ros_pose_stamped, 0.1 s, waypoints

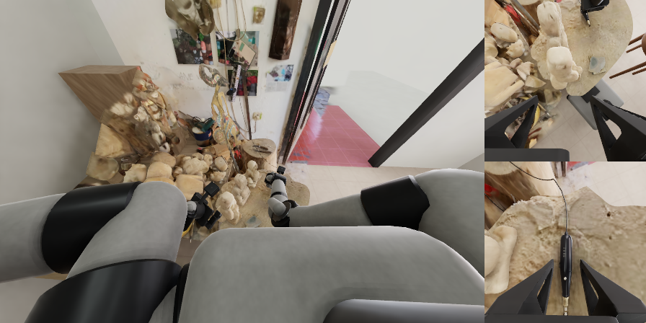R 554 -161 27, 45 -22 -86, -46 -89 -1, 45. L 317 183 210, 42 -35 -84, -66 -75 -1, 89. Base. Camera 63 60 754, 70 -1 -72, -1 -100 0
right_pose: {position: {x: 0.5536, y: -0.1605, z: 0.0266}, orientation: {x: 0.938, y: -0.227, z: 0.256, w: 0.058}}
right_gripper: {position: 0.0446}
left_pose: {position: {x: 0.3167, y: 0.1827, z: 0.2101}, orientation: {x: 0.897, y: -0.338, z: 0.269, w: 0.096}}
left_gripper: {position: 0.0886}
base: {forward: 0.0000, left: 0.0000, turn_left: 0.000}

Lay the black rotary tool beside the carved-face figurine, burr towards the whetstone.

right_pose: {position: {x: 0.5640, y: -0.1614, z: 0.0784}, orientation: {x: 0.944, y: -0.193, z: 0.266, w: 0.039}}
right_gripper: {position: 0.0646}
left_pose: {position: {x: 0.3172, y: 0.1833, z: 0.2100}, orientation: {x: 0.900, y: -0.333, z: 0.263, w: 0.093}}
left_gripper: {position: 0.0897}
